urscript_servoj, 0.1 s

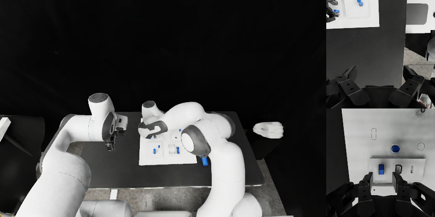R joints 14 34 17 -110 -14 141 -7, 524 74 50, -3 0 -100, 4 -100 0, 37. L joints 0 -40 -1 -153 0 112 45, 331 247 307, -2 1 -100, -100 1 2, 85. Camera -111 21 1093, 65 -3 -76, -2 -100 2
servoj([0.2518, 0.5884, 0.3024, -1.9276, -0.2417, 2.4539, -0.1183]) # right
rq_move(145) # right
servoj([-0.0037, -0.6967, -0.0152, -2.6625, 0.0008, 1.9534, 0.7840]) # left
rq_move(0) # left

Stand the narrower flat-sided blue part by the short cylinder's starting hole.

servoj([0.2772, 0.6113, 0.2768, -1.9206, -0.2750, 2.4937, -0.0810]) # right
